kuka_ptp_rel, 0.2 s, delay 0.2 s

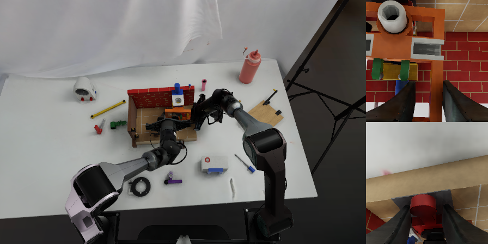R joints 21 128 -92 34 48 100, 430 -52 57, 11 48 -87, -98 20 -1, 33. L joints -52 111 -63 87 45 57, 396 43 147, 87 3 -50, -5 100 -1, 27. Camera -7 -10 940, 42 0 -91, -3 -100 -1

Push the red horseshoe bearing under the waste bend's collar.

R: PTP_REL {A1 -0.43, A2 -0.57, A3 0.40, A4 -0.07, A5 0.37, A6 -0.24}
R: GRIP(33.3)
L: PTP_REL {A1 0.08, A2 0.06, A3 -0.05, A4 0.09, A5 -0.06, A6 -0.02}
L: GRIP(27.2)
